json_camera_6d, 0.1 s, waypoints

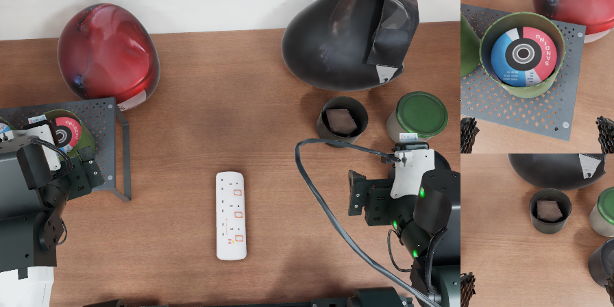R 254 36 643, -3 -49 87, 100 -6 0, 91. L -297 19 675, -22 -34 92, 95 -30 11, 91. Camera 909, -1 -36 -93
{"right": {"position": [0.254, 0.036, 0.643], "rotation": [-0.046, -0.873, -0.486, 0.998, -0.055, 0.004], "gripper": 0.091}, "left": {"position": [-0.297, 0.019, 0.675], "rotation": [-0.239, -0.891, -0.385, 0.946, -0.303, 0.113], "gripper": 0.091}}

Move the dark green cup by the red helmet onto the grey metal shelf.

{"right": {"position": [0.255, 0.035, 0.643], "rotation": [-0.048, -0.872, -0.487, 0.998, -0.060, 0.009], "gripper": 0.091}, "left": {"position": [-0.288, 0.093, 0.661], "rotation": [-0.205, -0.856, -0.475, 0.956, -0.280, 0.093], "gripper": 0.091}}
